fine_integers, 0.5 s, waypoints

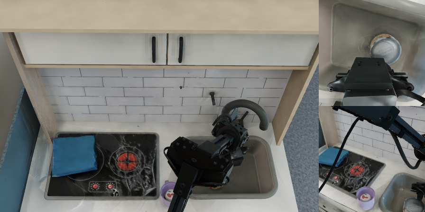R 324 -180 60, 9 3 -100, -25 97 1, 20. Camera -182 -16 945, 61 1 -79, 2 -100 0
32388,-18034,6029,-3872,30238,330,2017

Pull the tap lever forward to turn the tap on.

35768,-18121,8405,-1725,26325,1107,2020
